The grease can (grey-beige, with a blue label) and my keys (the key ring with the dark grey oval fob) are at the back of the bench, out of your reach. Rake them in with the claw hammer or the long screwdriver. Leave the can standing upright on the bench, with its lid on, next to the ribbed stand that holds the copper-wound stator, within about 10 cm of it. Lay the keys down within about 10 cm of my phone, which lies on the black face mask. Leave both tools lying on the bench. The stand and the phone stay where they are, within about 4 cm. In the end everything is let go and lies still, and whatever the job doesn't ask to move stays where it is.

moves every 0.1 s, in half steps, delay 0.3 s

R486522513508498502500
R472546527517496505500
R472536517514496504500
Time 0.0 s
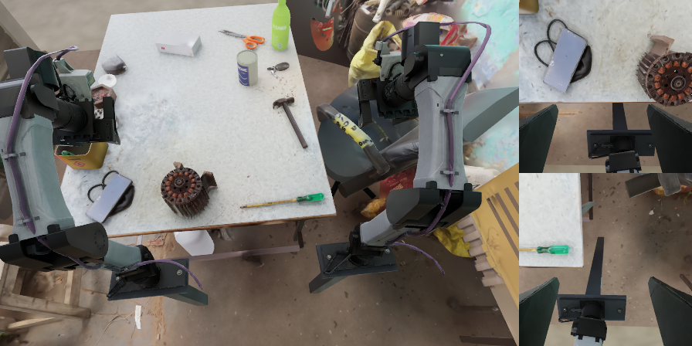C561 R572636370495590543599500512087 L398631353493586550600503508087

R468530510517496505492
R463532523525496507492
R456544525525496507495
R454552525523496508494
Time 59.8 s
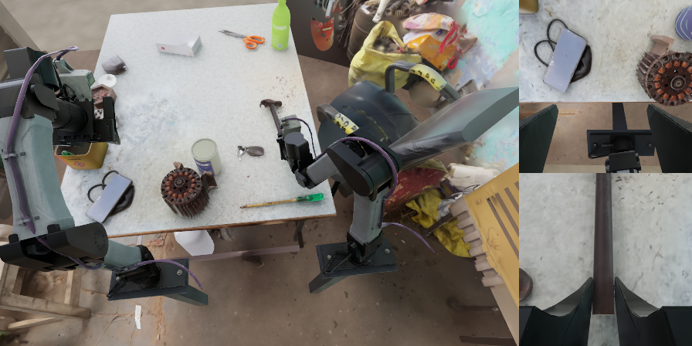C561 R519700402480535592597493524020 L398631353493586550600503508087

R548520499499508496490
R546522498499510496490
R548524499499510496490
R544524498497512497490
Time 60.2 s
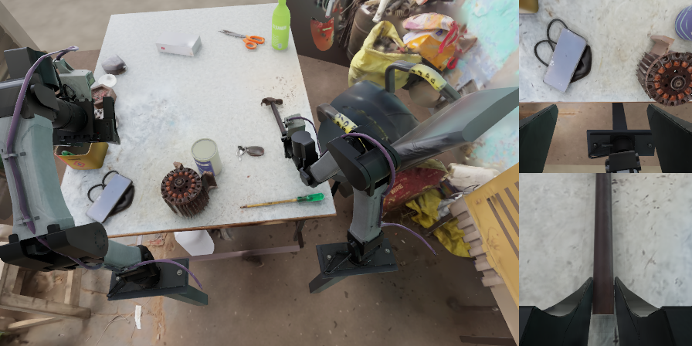C561 R521701404477533591596494527020 L398631353493586550600503508087

R543526495497512497490
R541522493497512497490
R543520493495512495490
R543516493495514495490
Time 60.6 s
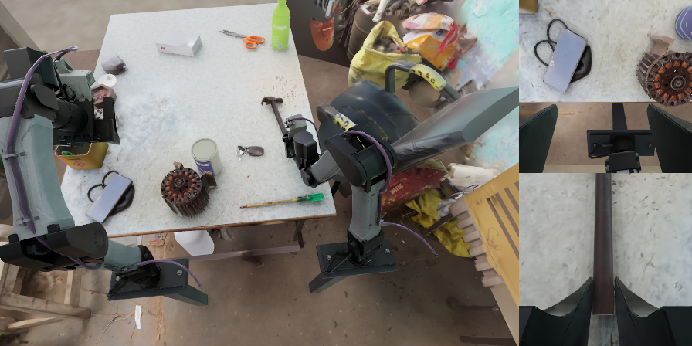C561 R522703406475531592596494528020 L398631353493586550600503508087

R542514491495514495490
R542514491495514495490
R542514491495514495490
R538514492497512495490
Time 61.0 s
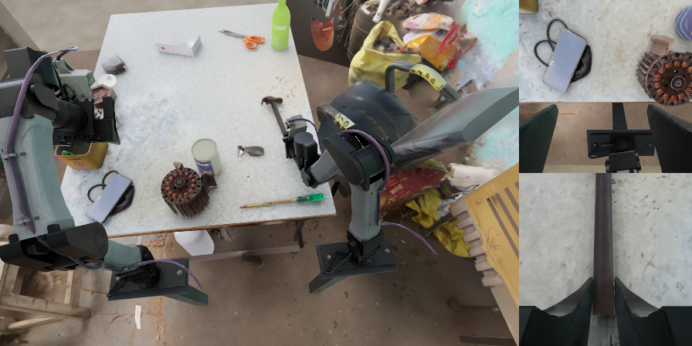C561 R522703406475531592596495528020 L398631353493586550600503508087

R533510494497512497490
R528510495497510497490
R524508496497510497490
R516508496497506497490
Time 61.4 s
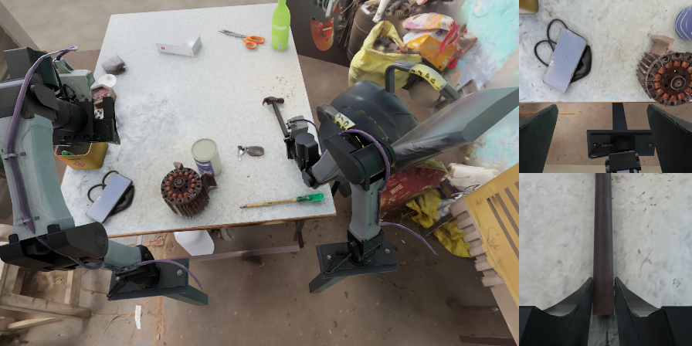C561 R523704405476531592596495527020 L398631353493586550600503508087

R509508496
R505508497
R503508497
R501508496
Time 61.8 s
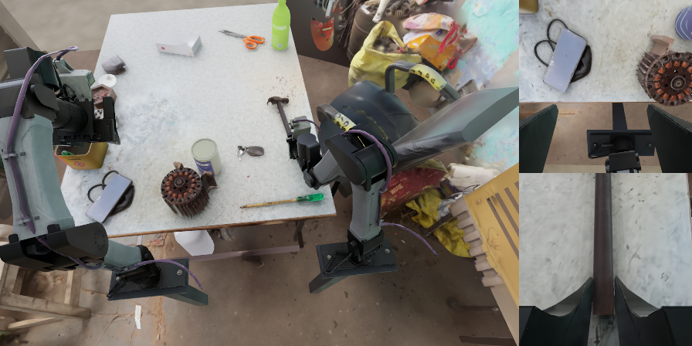C561 R526704405480532593597494523020 L398631353493586550600503508087

R501506496
R501506496
R501506496
R499506498
R499506498
R499506498
R499506498
R499504498
R499506498
R499504498
R499504498
R499504498
hold
R498504499
hold
R501502498503500488490 L525510513502512501500
R500502500504500476490 L551522526501526502500
R501504498504500476490 L548522521499524502500
R502500501505500472490 L551524518499528502500
R499500502507498469490 L557526526503532503500
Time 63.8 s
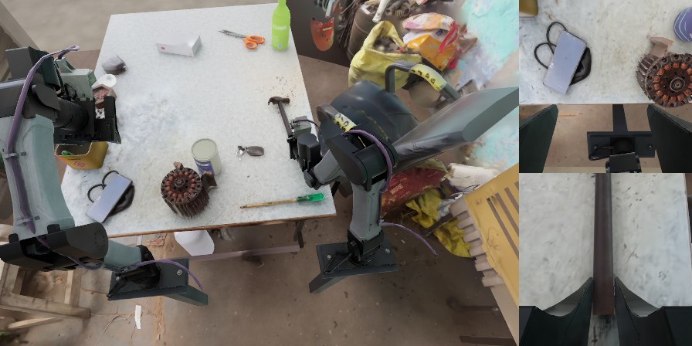C561 R527704405481532593597493523020 L400632354494586551600504505087

R499498504506498471490 L560528523501532502500
R497498503506500479532 L565528522501534502500
R495498505504500486532 L567528527501536502500
R492492508507498491526 L562526523501534502500
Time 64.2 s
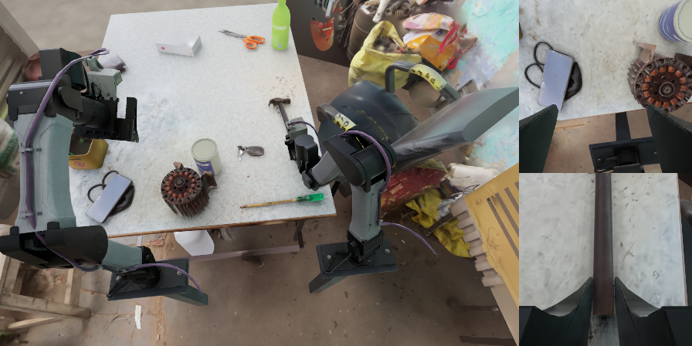C561 R527704405484532593595481523020 L409636359501585552599505490087

R479496507504490495500 L565532526499536502500
R476498504501488496500 L570540532498538501500
R476498504501488496500 L565542528495536503500
R474474503501488496500 L567544529495538503500
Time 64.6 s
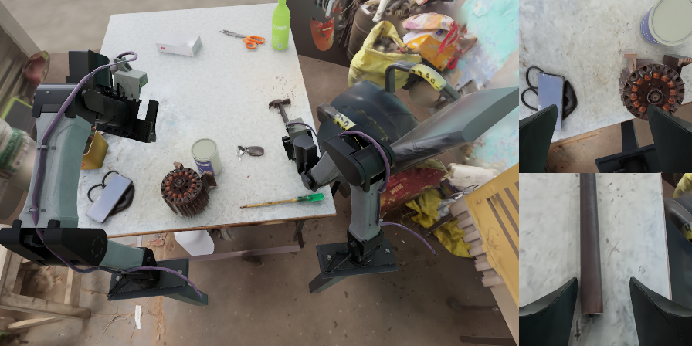C561 R530704405491532594595475518050 L418638364508584554596507474087

R479450502501490496500 L570542532497540503500
R479438502505490497500 L565540526498536501500
R483416502508492502500 L568544525498538501500
R487396501509492507500 L571546528497540503500
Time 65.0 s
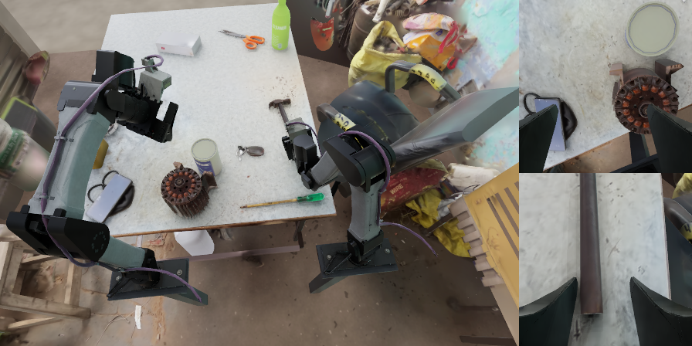C561 R531704404491534594595474518051 L428643370517583553590509457087

R486384506511494511500 L566542524497538503500
R499374504512498518509 L564544524497536503500
R516380496505500520509 L563538526499536502500
R528372495504504524505 L570538525502538501500
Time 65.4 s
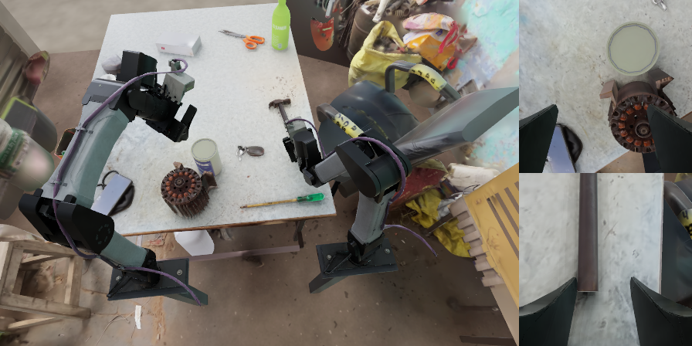C561 R533702400492544590593470523051 L439648375525583550580511441087

R508384510512502524500 L552528516500530500500
R505384514512502526508 L552526516500530500494
R512386508505502526508 L557528520502530501494
R524370504505506528505 L569532527502536501500
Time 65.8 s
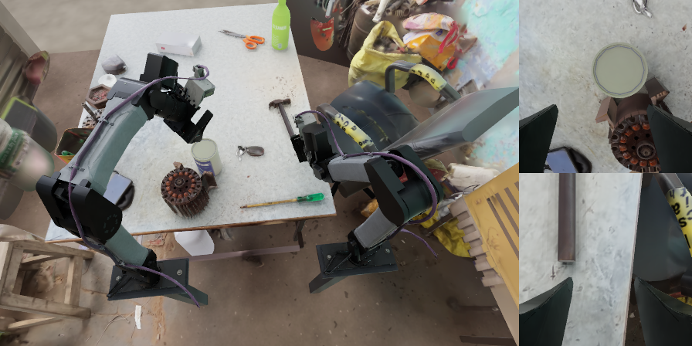C561 R541695394496553585593472522060 L447654379531584545569512429087

R506366522517502528500 L556522522502530501500
R505368520517502528508 L556516524504530499495
R516378509508502525508 L560514529507532498495
R529372502506504524505 L572520532507536498500
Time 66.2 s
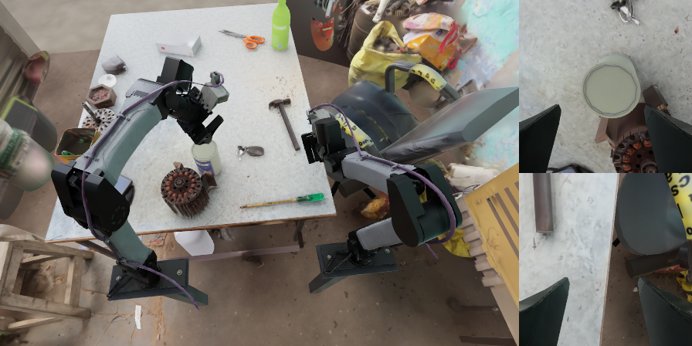C561 R549690387499564577596478520067 L455660381535585539559512420081

R511374520516502523500 L560520523505530497500
R512376518517500521508 L560522523505530497495
R519382505509500521508 L563520526507532498495
R534376499507502521505 L573526528507536498500
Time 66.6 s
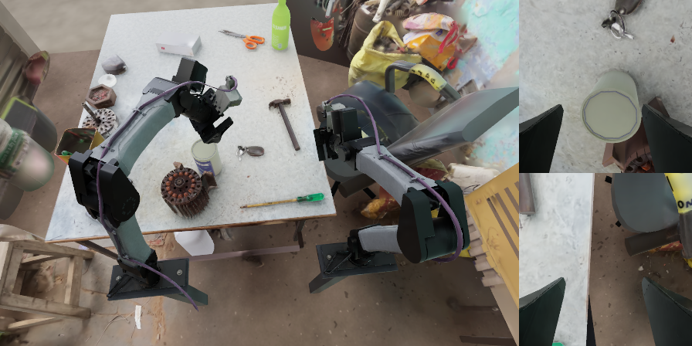C561 R557684382500572569598485515075 L462664385539585535547514413077

R516382517518498517500 L559524518504530499500
R509388521521496514505 L559532520502532501500
R511398513517494513500 L564538524504534501500
R515402514516496511500 L563542521502534501500
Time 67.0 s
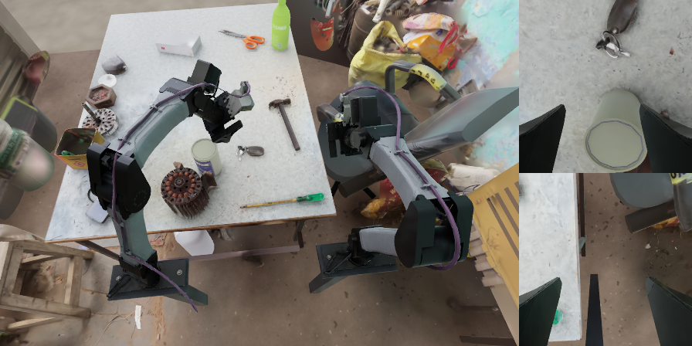C561 R564677377500580560599493509082 L470669388543585530535515407072

R504412524523494508500 L561560513498536506500
R492424531526490505500 L556564513498534508500
R490434530524490502500 L547552511498530506500
R490434530524492502500 L540554505498526506500
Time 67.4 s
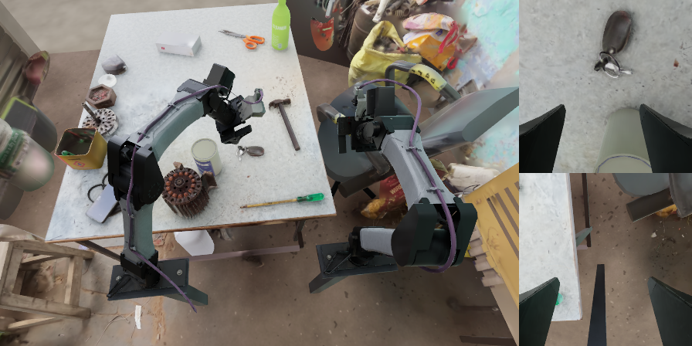C561 R569671374498583555600498506086 L477676392545586524521516404072

R492434531526492503500 L536548506498524506500
R492436531524492502500 L534544505498522506500
R493446525522494502500 L532542505499520504500
R494460515516496500500 L524528502499514502500
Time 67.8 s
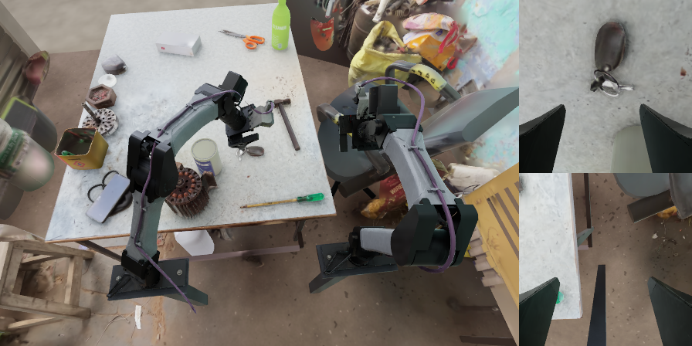C561 R569669375497583556600499507086 L482686393543589516508514401072

R496478505510498501500 L520522503499512502500
R498490501 L520518503499512502500
R499498502 L520522503499512502500
L520526501499512504500
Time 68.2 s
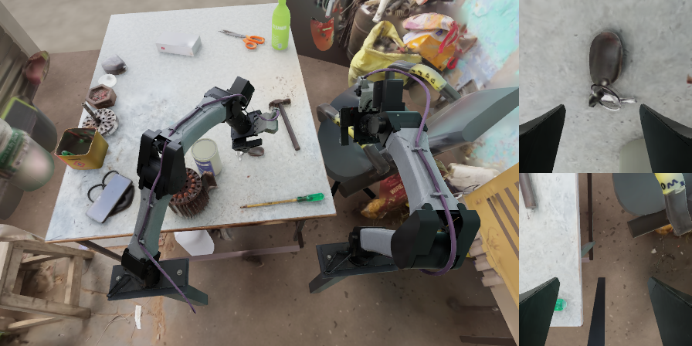C561 R568663378495578563600499510086 L485692394541590512500513401072

L519524499499510504500
L518524501499510502500
L516522502499510504500
L514516502499508502500
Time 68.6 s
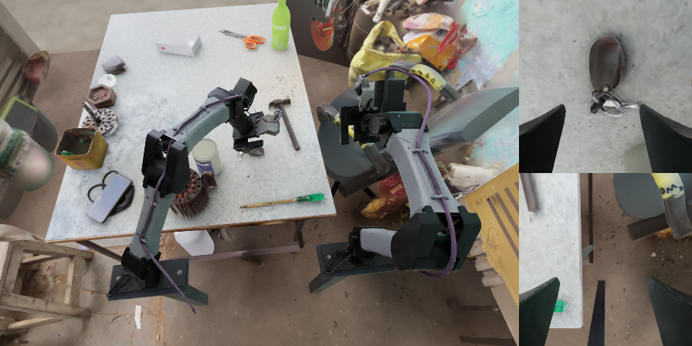C561 R568662378494577564599499510086 L486695394540591510496512401072

L512512501
L511508499
L510508501
L510508501
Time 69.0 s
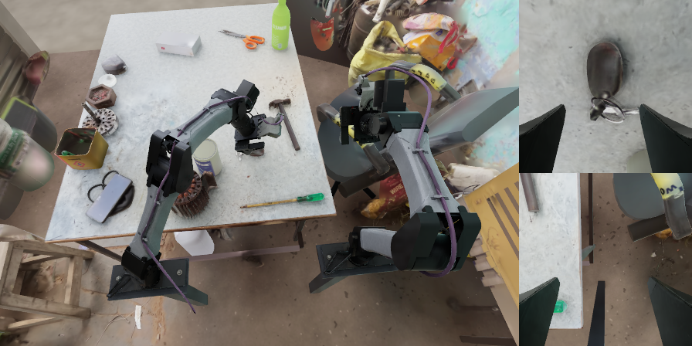C561 R568662378494576564599499510086 L487697394539592508493512401072

L510508501
L510508501
L506504500
hold
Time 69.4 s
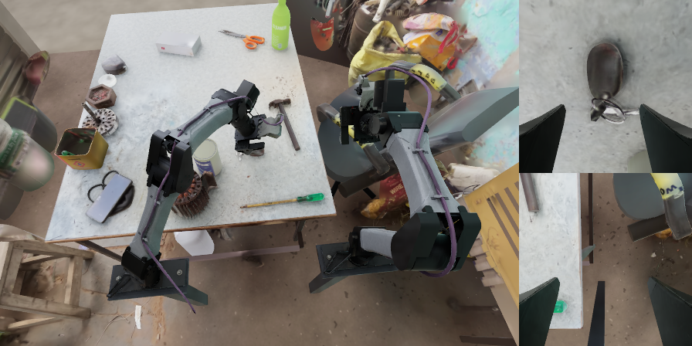C561 R568662378494576564599499510086 L488697395539592508493512401072

hold
hold
hold
hold
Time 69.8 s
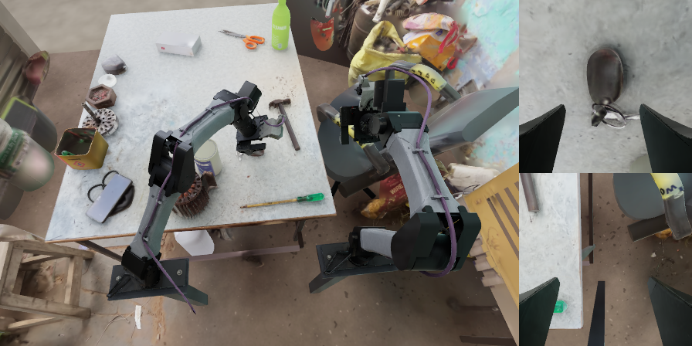C561 R568662378494576564599499510086 L489698395539592508491512401072

L502522499496498505500
L504542499495498511500
L505548497495498511500
L503544497495498509500
L502526501498496506500
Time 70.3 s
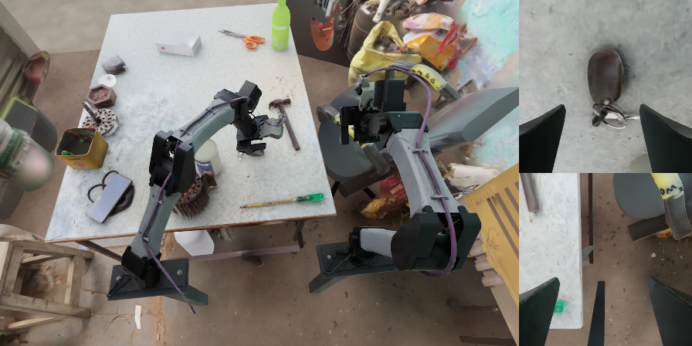C561 R568662378494576564599499510086 L489699395538592507491512401072

L503514505
L505510505
L505512504
L505510504502496501460
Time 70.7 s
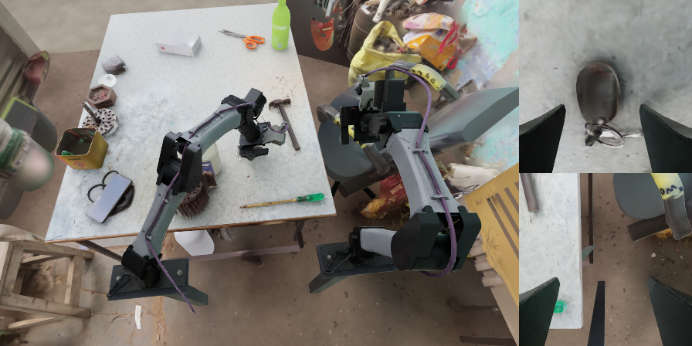C561 R568662378494576564599499510086 L490706394534594504489508401072

L501506502502496501460
L500508500499496502471
L499508498499496502486
L499508498499496502487
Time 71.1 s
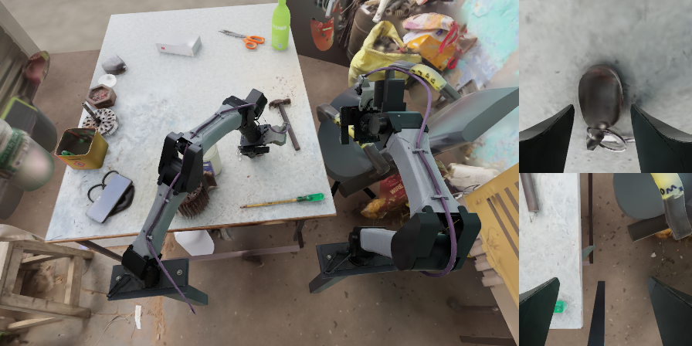C561 R568662378494576564599499510086 L491707395534594505490509401047

L499508498499496502487
L493482496501494498490
L487458494499492496490
L477432492500486492490
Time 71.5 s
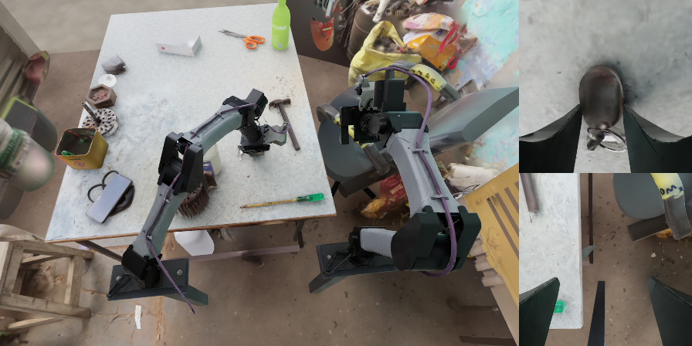C561 R568662378494576564599499510086 L491707395534594506490510401039

L471404494503482488490
L461374498507472483490
L450352507510464478490
L448360509510462478490
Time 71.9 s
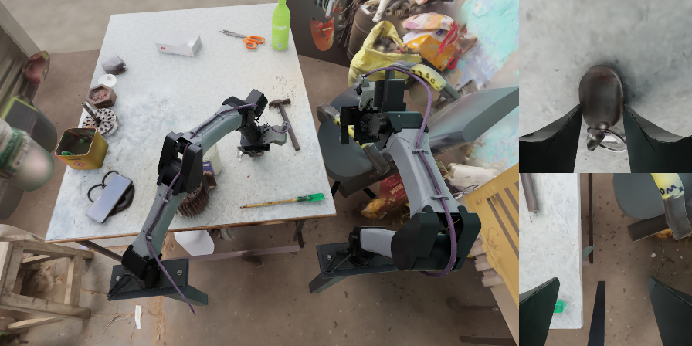C561 R568662378494576564599499510086 L490706394534594506494508401039

L454380508510466480490
L471422498504478486490
L483452493501488490490
L489468493500494494490
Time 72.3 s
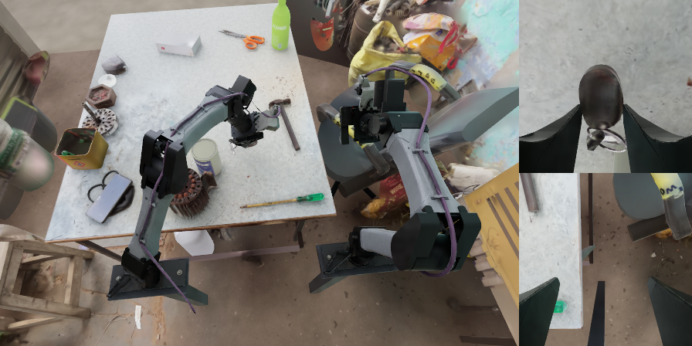C561 R568662378494576564599499510086 L484690395538591515510513401039

L489468495502496494490
L490466497504496493490
L490466497504498493490
L492466500504498493490
